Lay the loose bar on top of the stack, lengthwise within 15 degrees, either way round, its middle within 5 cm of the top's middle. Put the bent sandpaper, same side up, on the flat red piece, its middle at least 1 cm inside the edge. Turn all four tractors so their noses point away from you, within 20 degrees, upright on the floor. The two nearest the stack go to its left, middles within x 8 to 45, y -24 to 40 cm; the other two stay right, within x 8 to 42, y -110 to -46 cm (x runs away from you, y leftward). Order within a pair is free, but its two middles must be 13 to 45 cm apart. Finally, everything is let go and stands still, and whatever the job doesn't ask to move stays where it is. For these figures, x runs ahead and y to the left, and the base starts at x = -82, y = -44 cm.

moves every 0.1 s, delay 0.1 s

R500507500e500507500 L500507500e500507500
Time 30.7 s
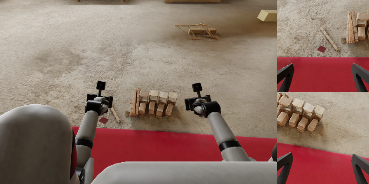C545 R582653386512566574598478503089e573601269 L444651389488564576598520500089e454601270

R500511502e500514501 L501513501e500514501
R500516502e500520501 L500518501e500520501
R500519502e500522501 L500521501e500522501
R500520502e500522501 L501521501e500522501
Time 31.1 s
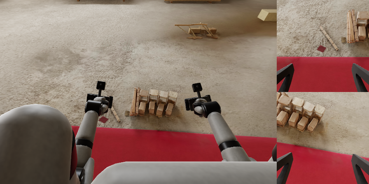C545 R584661387512566574598478503089e576609269 L446658389487564576598520500089e456608270

R500520502e500522501 L500521501e500522501
R500519502e500522501 L499521501e500522501
R500519502e500522501 L500521501e500522501
R500519502e500522501 L501522501e500522501
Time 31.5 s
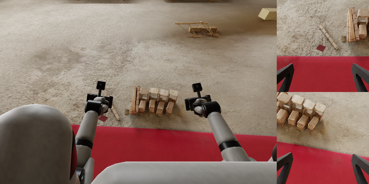C545 R579659388511566575597478505089e572606271 L441656389486564576598520501089e453606270

R500519502e500522501 L501522501e500522501
R500519502e500522501 L500521501e500522501
R500520502e500522501 L500521501e500522501
R500521501e500522501 L500521501e500522501
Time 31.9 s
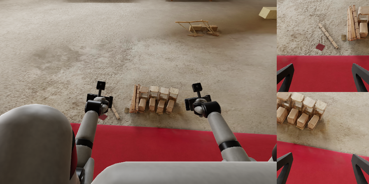C545 R585657384512566574598478503089e576605266 L446655386487564576598520500089e457605267

R500522501e500523500 L500521501e500522501
R499522501e500523500 L500521501e500522500
R499522501e500523500 L500522501e500522500
R500521501e500522500 L500522501e500522500
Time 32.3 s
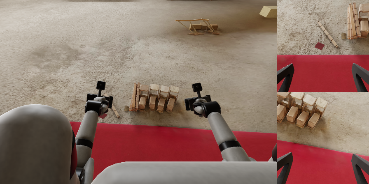C546 R582658382512566574598478503089e573606265 L444656385487564576598520500089e454606266

R500521501e500522500 L500522500e500522500
R499521501e500522500 L500522500e500522500
R499521501e500523500 L500522501e500522500
R500522501e500523500 L500522501e500522501
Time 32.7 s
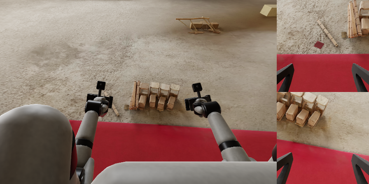C546 R584656382512566575598478503089e575604264 L445654384487564576598520500089e456604265

R500522500e500523500 L501522501e500522500
R499521501e500522500 L500521501e500522500
R499522501e500522500 L500522500e500522500
R500522501e500522500 L501522500e500522500
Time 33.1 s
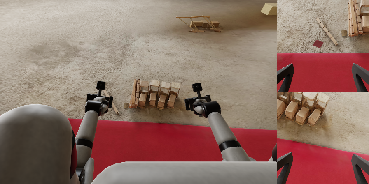C545 R579659381512566575597478504089e571606263 L441656382487564576598520501089e452606263

R500521501e500522500 L500522500e500522500
R499522500e500522500 L500521501e500522500
R499522500e500523500 L500522501e500522501
R500522501e500523500 L500522501e500522500
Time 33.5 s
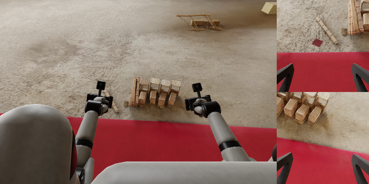C546 R584658381513566574598478502089e574606263 L446656385488564576598520499089e454606266

R500522500e500522500 L501522501e500522500
R499521501e500522500 L501522501e500522500
R500522501e500522500 L500522500e500522500
R500522501e500522500 L500523500e500523500
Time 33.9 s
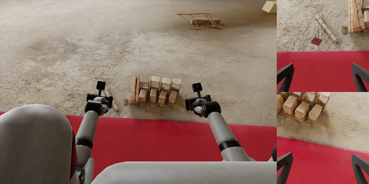C546 R584658384512566575598478504089e575606266 L445656386487564576598520500089e456606267

R499522500e499522500 L500522500e500522500
R500521500e500522500 L500522500e500522500
R500521501e500522500 L500521501e500522500
R500522501e500523500 L500521501e500523500
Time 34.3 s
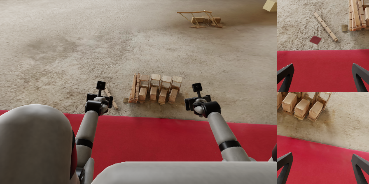C545 R584659388512566574598478504089e575607271 L445656390487564576598520500089e456607272

R499522501e500523500 L501522501e500523500
R499522501e500522500 L501522501e500522500
R500521501e500522500 L501522501e500522500
R500521501e500522500 L500522500e500522500
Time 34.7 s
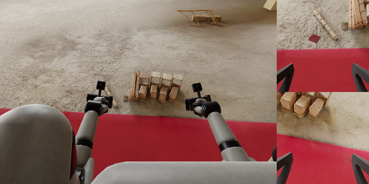C546 R584663384513566574598478503089e574611267 L445661388488564576598520499089e455611269

R499521501e500522500 L500522500e500522500
R499521501e500522500 L500522500e500522500
R500521501e500522500 L500521501e500522500
R500521501e500522500 L500521501e500522500
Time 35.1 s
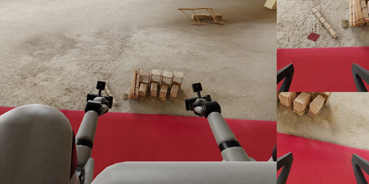C546 R586660388512566574598478503089e577608271 L447658390487564576598520500089e458608272

R500521501e500522500 L500522501e500522500
R499521501e500522500 L500522500e500522500
R499521501e500522500 L501522500e500522500
R500521501e500523500 L501522501e500522500
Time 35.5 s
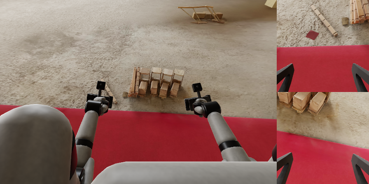C546 R582661380512566575597478504089e574609263 L443658382487564576598520501089e455608263

R500522500e500523500 L500522501e500522501
R499522501e500523500 L500522501e500522500
R499522500e499522500 L500522500e500522500
R499522500e499522500 L500522500e500522500
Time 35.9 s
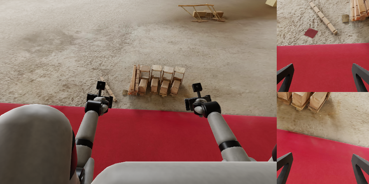C545 R587657386512566574598478504089e578605268 L448655388487564576598520500089e459605269

R499522500e500522500 L500521501e500522500
R500522500e500523500 L500521501e500523501
R500517500e500517500 L501516501e500517500
R499510501e500511500 L501510501e500510500
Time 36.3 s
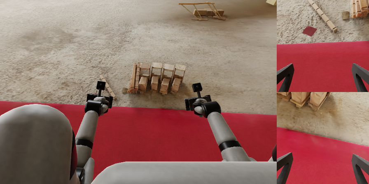C545 R585658382512566574598478503089e576605265 L446656385487564576598520500089e456605266

R499505500e500506500 L500505500e500506500
R500504500e500505500 L500504500e500505500
R499504501e500506500 L500503501e499506500
R499505500e500507500 L500504501e499507500
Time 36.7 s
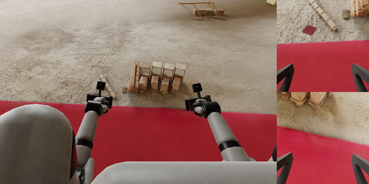C546 R584657382512566574598478503089e575604265 L445654385487564576598520500089e456604266

R499505500e500507500 L501504501e500506501
R499503501e500505500 L501504501e500505501
R499503501e500505500 L501504501e500505501
R500504500e500506500 L501504501e499506500
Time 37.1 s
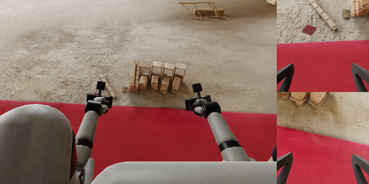C546 R584657382512566574598478503089e575604265 L445654385487564576598520500089e456604266

R500504501e500507500 L501503502e499507500
R499504501e500507500 L501504501e500507500
R499504500e500506500 L500504500e500506500
R500504500e500506500 L501503501e499505500
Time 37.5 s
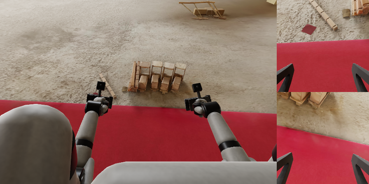C545 R588655387512566574598478504089e579602270 L449652389487564576598520500089e460602270

R500505500e500506500 L500503501e499506500
R500503500e501506500 L501502501e499506500
R500503501e500505500 L501502501e500505500
R500502500e500503500 Le500502500
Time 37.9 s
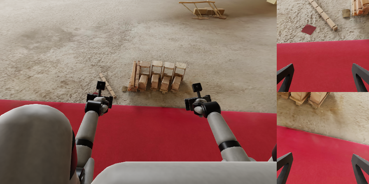C545 R588654387512565575597478504089e579603270 L449652389487563576598520500089e460602270

Re500502500 Le500502500
Re500502500 Le500502500
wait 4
R499508500e500508500 L500508500e500508500
R500515500e500515500 L500515500e500515500
R500521500e500521500 L500520500e500521500
R499522500e500522500 L500522500e500522500
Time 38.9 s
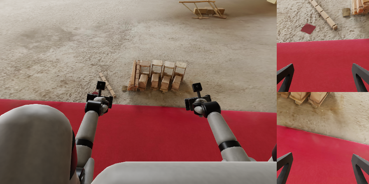C546 R581654383512565575598478503089e572602266 L442652386487563576598520500089e453602267

R500523500e500522500 L500522501e500522500
R500523500e500522500 L500522500e500522500
R500523500e500523500 L500522500e500523500
R500523500e500523500 L500523500e500523500
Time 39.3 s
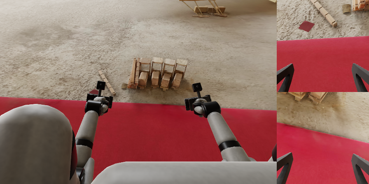C546 R583659382512565575597478503089e574607264 L444656384487563576598520500089e455607266

R500523499e500523500 L500522500e500522500
R500523500e500522500 L500522500e500522500
R500522500e500522500 L500522500e500522500
R500523500e500522500 L500522501e500522500
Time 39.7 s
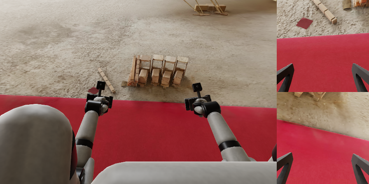C546 R582660386512565575597478504089e574608268 L443658386486563576598520501089e455608268

R500523500e500523500 L500522501e500522500
R500523500e500523500 L500523500e500523500
R500523499e500522500 L500523499e500523500
R500523499e500522500 L500523500e500522500
